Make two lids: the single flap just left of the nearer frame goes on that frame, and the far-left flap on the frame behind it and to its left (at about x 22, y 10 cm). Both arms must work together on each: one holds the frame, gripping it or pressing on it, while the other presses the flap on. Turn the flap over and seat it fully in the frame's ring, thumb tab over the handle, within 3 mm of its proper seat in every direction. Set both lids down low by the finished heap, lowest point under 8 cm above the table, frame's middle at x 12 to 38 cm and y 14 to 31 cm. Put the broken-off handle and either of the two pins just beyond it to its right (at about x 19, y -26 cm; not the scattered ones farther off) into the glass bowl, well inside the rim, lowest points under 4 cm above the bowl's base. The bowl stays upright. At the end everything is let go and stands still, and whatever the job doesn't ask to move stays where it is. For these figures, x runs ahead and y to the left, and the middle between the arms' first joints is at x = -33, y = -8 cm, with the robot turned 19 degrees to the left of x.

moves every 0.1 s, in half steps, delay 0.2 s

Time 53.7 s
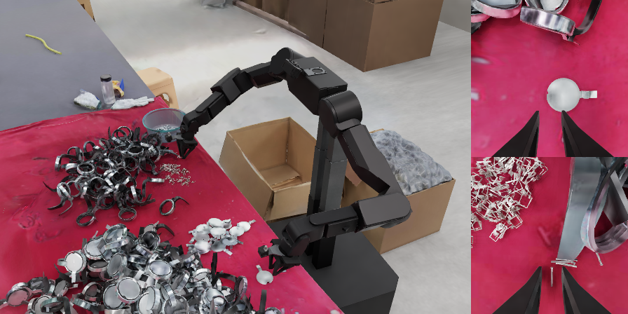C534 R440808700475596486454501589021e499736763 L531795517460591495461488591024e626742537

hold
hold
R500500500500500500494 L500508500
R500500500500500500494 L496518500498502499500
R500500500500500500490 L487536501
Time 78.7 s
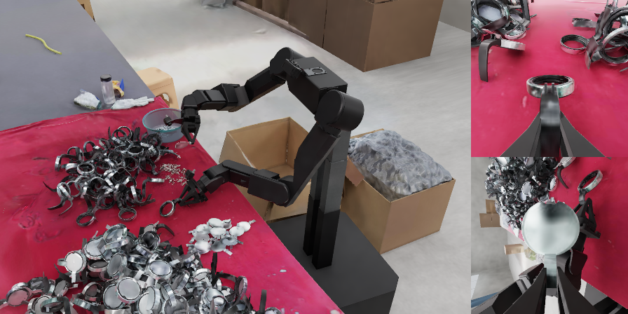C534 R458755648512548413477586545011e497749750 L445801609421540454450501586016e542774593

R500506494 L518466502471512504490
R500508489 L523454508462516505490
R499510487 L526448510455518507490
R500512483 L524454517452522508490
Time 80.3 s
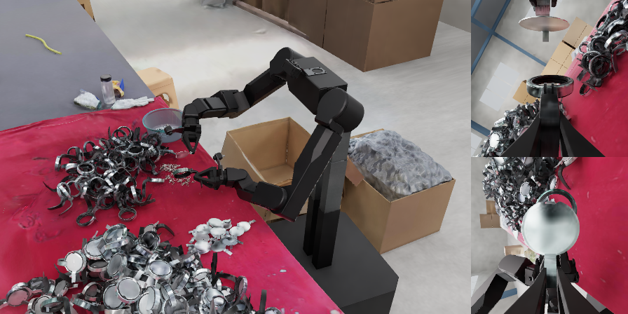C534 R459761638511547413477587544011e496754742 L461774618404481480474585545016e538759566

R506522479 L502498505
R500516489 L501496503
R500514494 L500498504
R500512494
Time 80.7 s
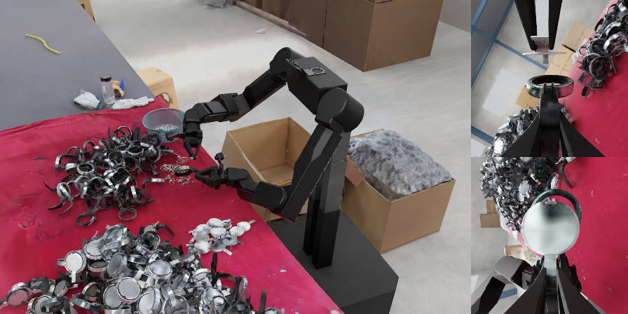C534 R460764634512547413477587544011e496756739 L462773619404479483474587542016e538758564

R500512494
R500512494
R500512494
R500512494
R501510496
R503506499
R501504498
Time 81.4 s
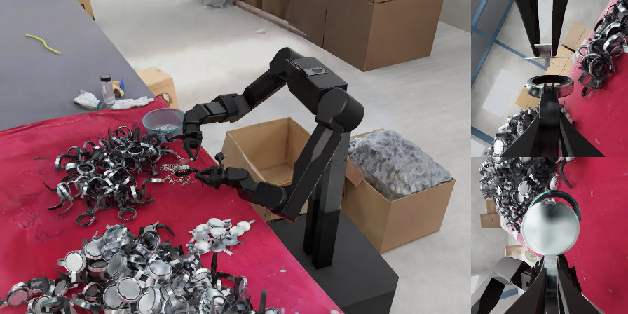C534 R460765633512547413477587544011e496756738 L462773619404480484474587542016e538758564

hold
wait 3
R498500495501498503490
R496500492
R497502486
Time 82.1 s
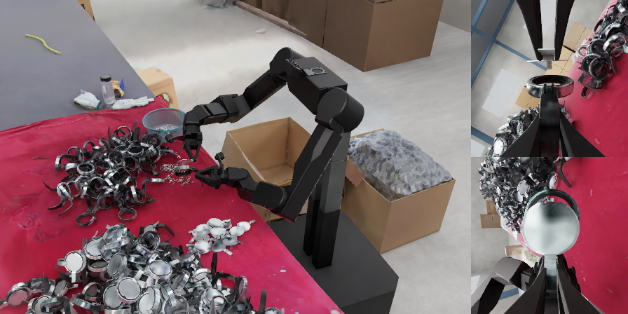C534 R460766633512547413478587544011e496757738 L462773619403480484474587542016e538758564

R497500484
R497498484
R494496487
R493494489
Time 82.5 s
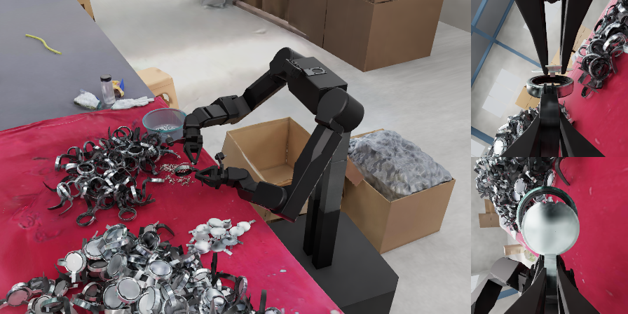C534 R461768631513548413478587545011e496758736 L462773619403480484474587542016e538758564

R493492491
R496492494
R497490497
R497490497
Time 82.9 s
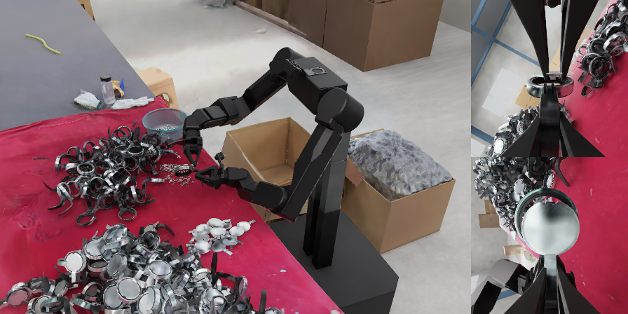C534 R461769629512548413478587545011e496758735 L462773619404480483474587542016e538758564

R497492497
R497490497
R497490497
R497490497
R497490497
R497490497
R499494497
R499496497
hold
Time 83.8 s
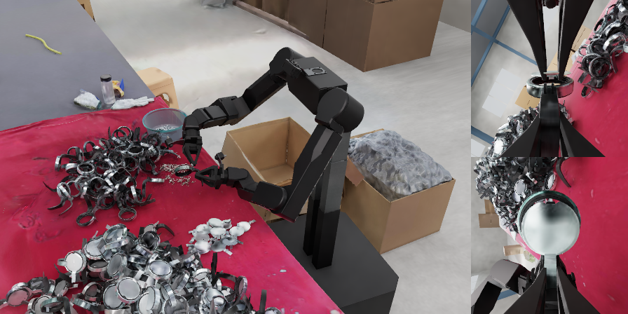C534 R460768629512548413477587545011e495758735 L462773619404480483474587542016e538758564

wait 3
R497498497
R496498494499502497490
R496500494
R500500496
R500500494
R501500492
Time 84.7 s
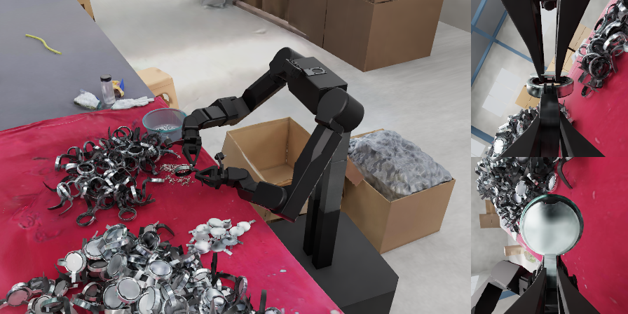C534 R460768628512548413478587544011e495758734 L462773619404480483474587542016e538758564

R502504488
R504506484498498499490
R508510479499496497490
R508512477
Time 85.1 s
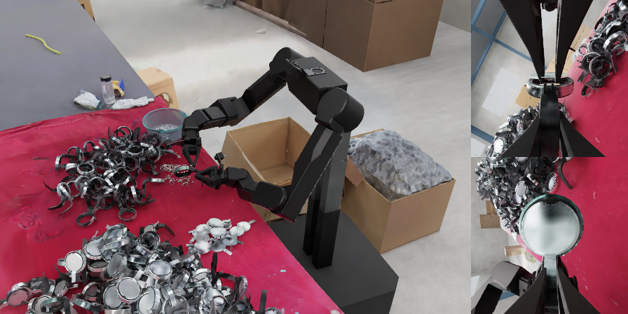C534 R460768627512547413478587544010e495758733 L462773618404480483475587542016e538758564

R508514473501496496490 L500498504
R511516470500494496490 L501496509
R510512478 L501494513
R511508487 L501492522503504503490
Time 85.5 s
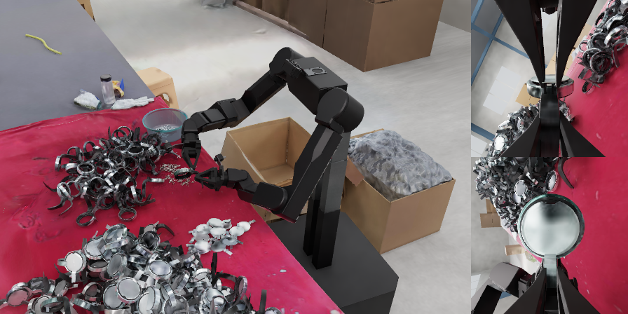C534 R460770624514547413478587544010e494759730 L462774616404481481475588541016e539757563

R509500499500500500490 L502490524503506503490
R505496508500502500490 L502490524503506503490
R505490517501502503490 L502490524503506503490
R501488522501504503490 L502492524503506503490
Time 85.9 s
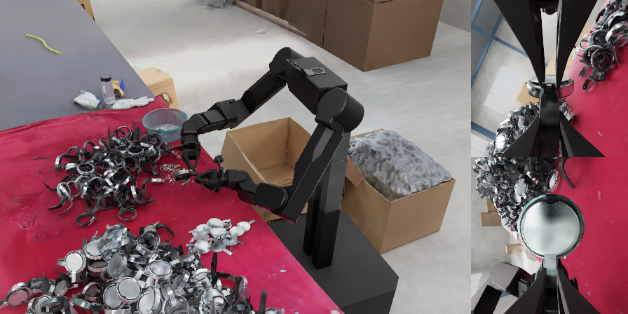C534 R460770623514547413478587543010e494759729 L462774615404481480475588540016e539757563

R503488516 L501492522
R502492511 L500494517
R501494509 L501496515
R501494509 L501496513
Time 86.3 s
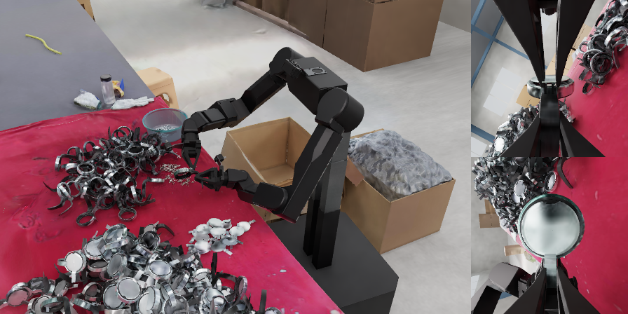C534 R460770624513548413478587545011e494758731 L462774617404480482475588541016e539757563

R501494509 L501496515
R501496509 L501496513
R501494509 L501496515
R501494509 L501496513
R501494509 L501496513
R501494509 L501496513
R501494509 L501496513
R500496506 L501498513
R500498504 L501498509
L502500507
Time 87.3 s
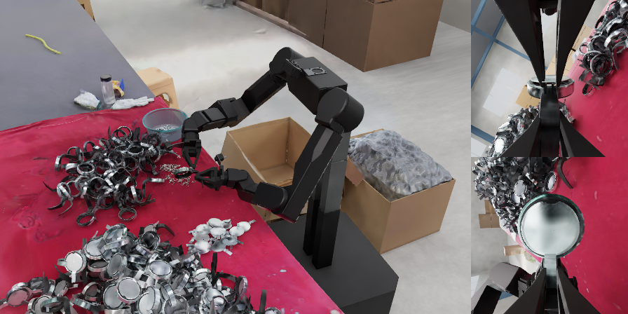C534 R460769625513548413478587545011e494758731 L462773618404480483474587541016e539757563

L502500507
R500500500500500500518 L502500507
R500500500500500500518 L502500507
R500500500500500500515 L500500506
hold
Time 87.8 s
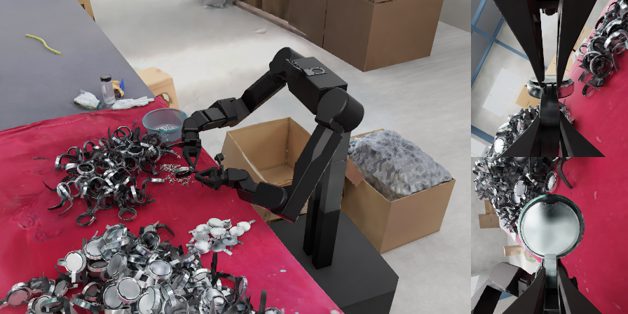C534 R460769625512548413478587545019e494758731 L462773618404480483474587542016e538757564

L501504496
L501504496
L501504496
R500498506 L501504496
R498494510 L501504496
R495486526 L496506492503498497490
R493478538 L493506489510498497490
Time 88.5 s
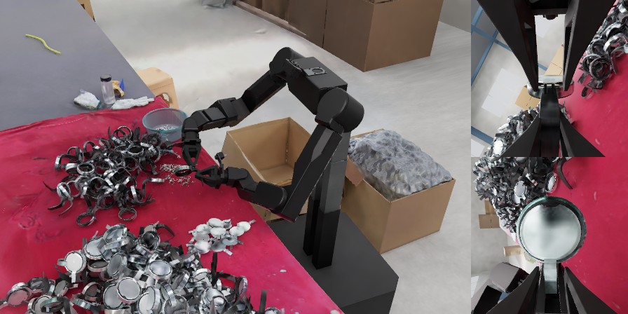C534 R459769626512548413478587545026e494758732 L462773619404479484474587542016e538758564

R489466560 L485508482524496494490
R490460573 L479512477533494491490
R490462573 L473510475542494490490
R497470567 L469512469549492488490
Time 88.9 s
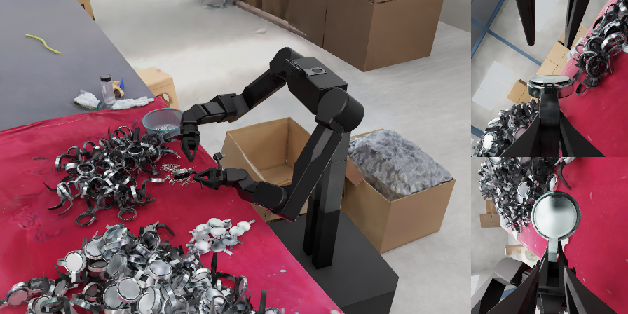C534 R458763635513548413478587544026e495755738 L460774617403486481478582552016e538758564

R502480546 L471508468551492489490
R503488531e516500521 L470508472551492489490
R506498513e511508506 L474506473553494490490
R504502501 L474508471554492488490e528522500
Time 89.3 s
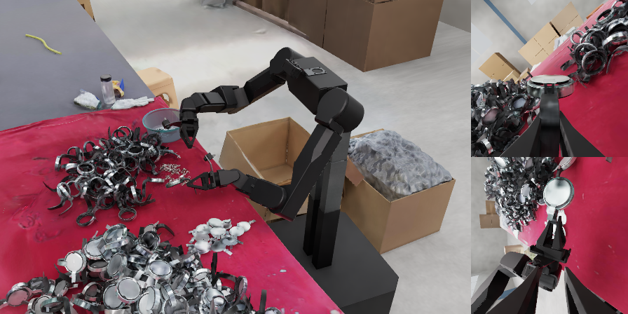C534 R456757646512548413477587545026e497750748 L454778610403504474482562577016e538758565

R503506499 L473506469551492489490e530524498
R503504499 L473512464555490488490
R503504499 L471514464548492490490
R503504499 L469520463541492492490
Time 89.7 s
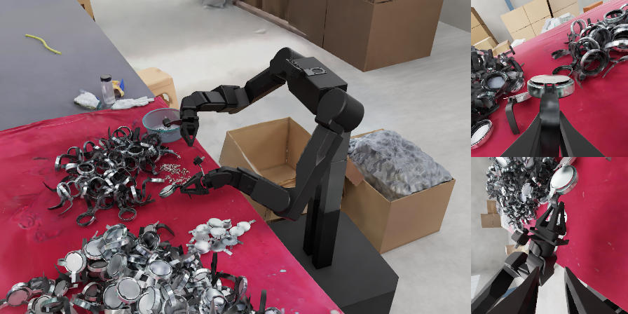C534 R457756647512547413478587544026e498751748 L448782605406524476484530594016e542761565

R501504498 L466542458528492493490
R501506498 L466562453517492494490
R501506498 L475582452507492492490
R501504498 L480582454500492494490
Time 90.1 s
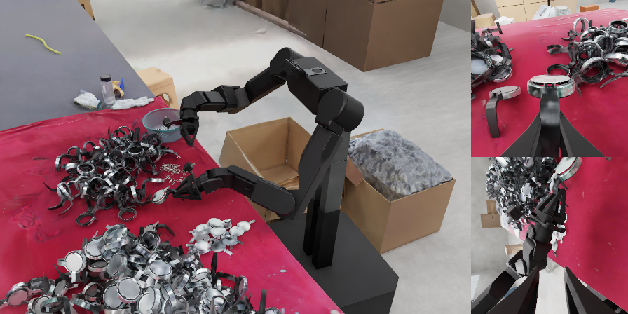C534 R457756648512548413478587544026e498751748 L441785601407533483484505599016e544763565

R503504499 L490570469500494494490
R501504498 L498554478500494494490
R503504499 L501536485501496496490
R501504498 L503526491
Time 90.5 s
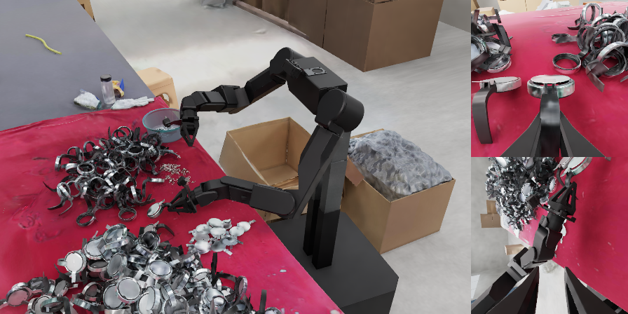C534 R457756648512548413478587544026e498751748 L437796596408535482482504598016e544765568

R503504499 L503518491
R501504498 L503516491
R503504499 L503512492
R501504498 L503512492
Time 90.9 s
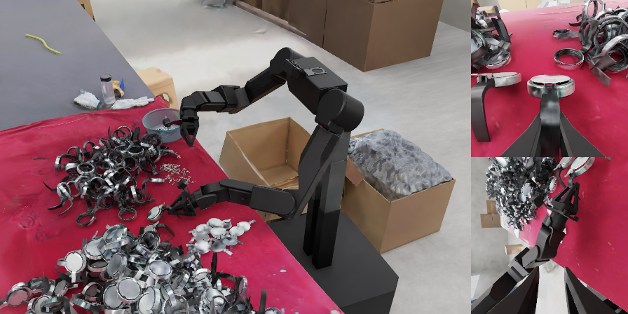C534 R457756648512548413478587544026e498751748 L437798595408535482482505598016e545765568

R501504498 L503512492
R501504498 L503512492
R501506498 L503512492
R501504498 L503512492
R503504499 L502510494
R503504499 L503506499
R501504498
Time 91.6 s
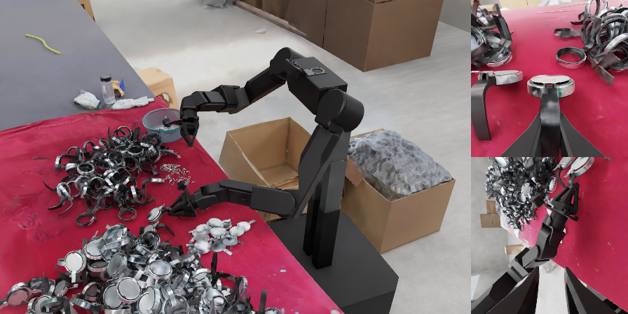C534 R457756648512548413478587545026e498751748 L437799594408536481481504598016e545766569

R501504498
hold
hold
R501504498
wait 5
L500500500500500500526
L500500500500500500526
L500500500500500500522
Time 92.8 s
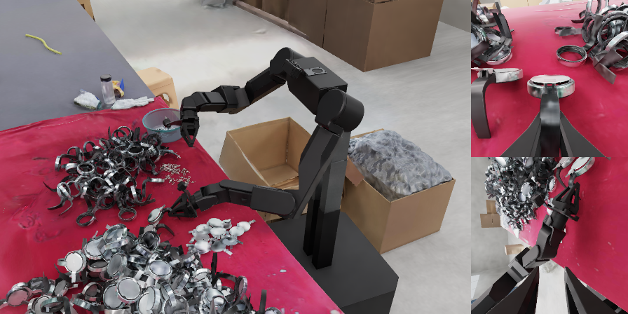C534 R457757647512548413478587545026e498751748 L437800594409536481481504598018e545766569

hold
hold
hold
hold
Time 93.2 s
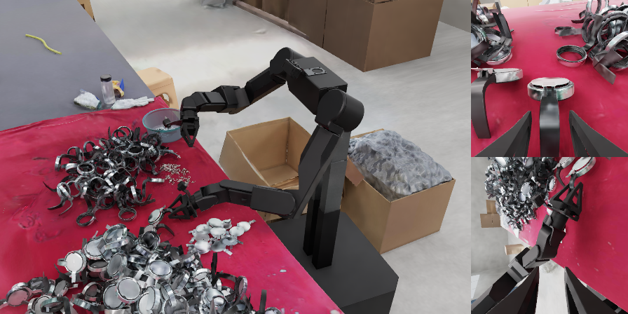C534 R457757647512548413478587545026e498751748 L437800594409536481481504598041e545766569

L506498500
L512496502
L528486504
L543474505
L557446506
L568432501
L560418509499506504500
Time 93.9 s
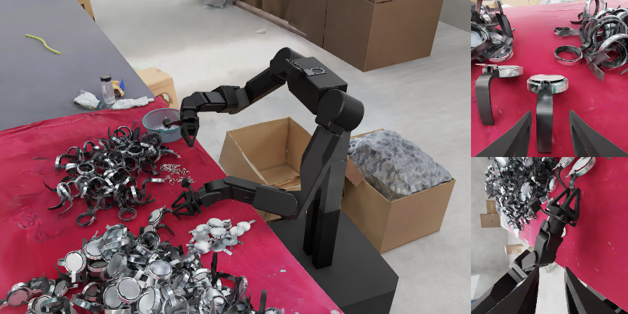C534 R457757647512548413478587545026e498751748 L442796596409537480479502598041e548767567

L552414515499506504500
L537434509
L521452506499506504500
L508470495
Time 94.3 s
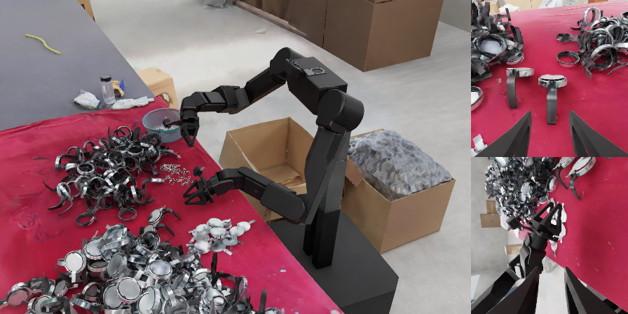C534 R457757647512548413478587545026e498751748 L454784598410538480479502598041e553765561

L502480490494500504500
L500490487
L499492491
L499492491
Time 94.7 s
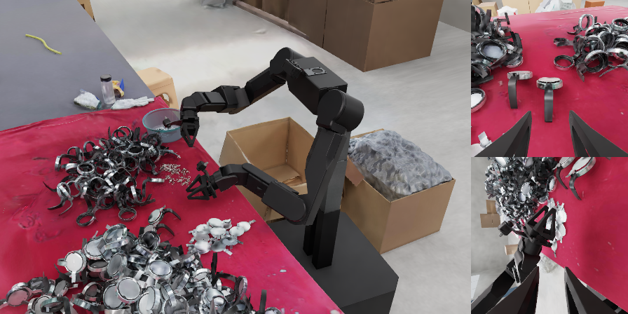C534 R457757647512548413478587545026e498751748 L456780599409537481480502598041e553765559

L499492491
L499492491
L497492490
L500492489
L501496492
L500498496
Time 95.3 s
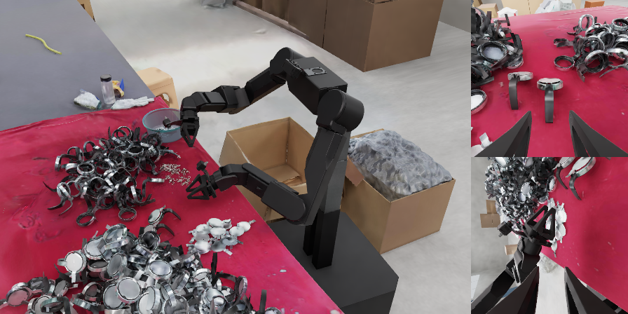C534 R457757647512548413478587545026e498751748 L456780598409537481480503598041e553764559

L500498496
L500498496
L500498496
L501498496
L501498496
L500498496
L499496497
hold
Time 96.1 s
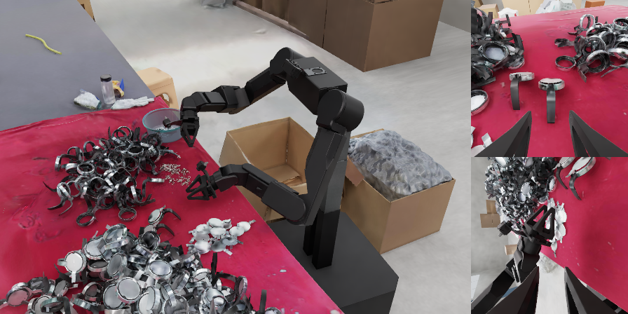C534 R457757647512548413478587545026e498751748 L456780598409537480480503598041e553764558

hold
hold
hold
hold
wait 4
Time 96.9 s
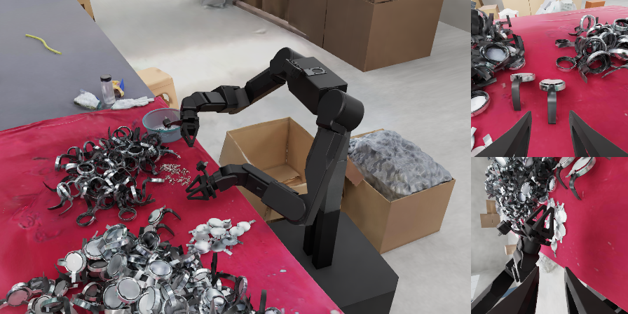C534 R457757647512548413478587545026e498751748 L455779597409536480480504598041e553764558

hold
hold
hold
hold
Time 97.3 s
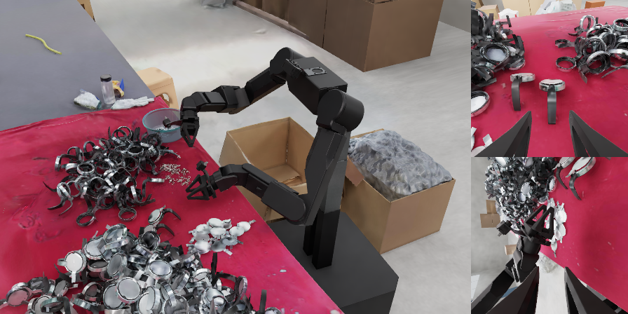C534 R457757647512548413478587545026e498751748 L455779597409536480480504598041e553764558

hold
hold
hold
hold
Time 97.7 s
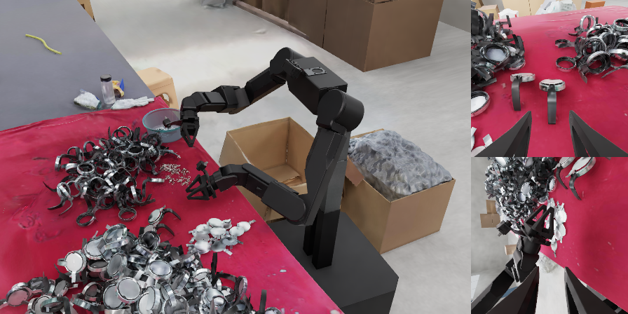C534 R457757647512548413478587545026e498751748 L456779597409536480480504598041e553764558

hold
hold
hold
hold
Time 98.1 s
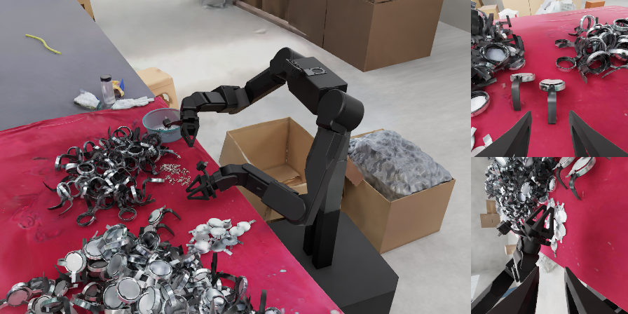C534 R457757647512548413478587545026e498751748 L456779597409536480480504598041e553764558

done
